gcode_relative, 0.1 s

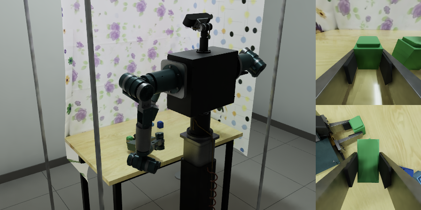R 453 15 92, 17 34 -92, 90 -43 1, 31. L 457 112 19, 98 1 -22, 1 -100 0, 31. Camera -1036 1144 911, 72 -60 -34, -64 -77 0

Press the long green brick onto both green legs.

T1 G91 G1 X4.3 Y15.6 Z-0.5 A-0.2 B0.0 C7.1 S0.0
T2 G91 G1 X0.0 Y0.0 Z0.0 A0.0 B0.0 C0.0 S0.0
